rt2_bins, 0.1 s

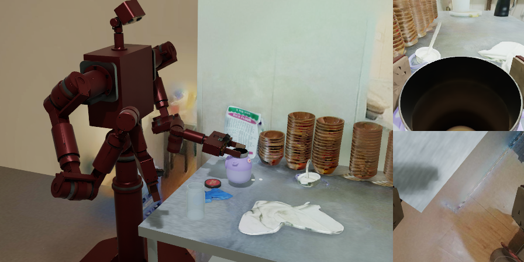R 341 -422 147, 26 1 -97, 59 -79 15, 74. L 523 22 158, 98 1 -18, 0 -100 -2, 67. Camera 955 -1677 881, -32 88 -34, 94 34 0

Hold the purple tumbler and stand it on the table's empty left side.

0 128 128 128 128 128 128 0 127 128 138 127 127 128 166
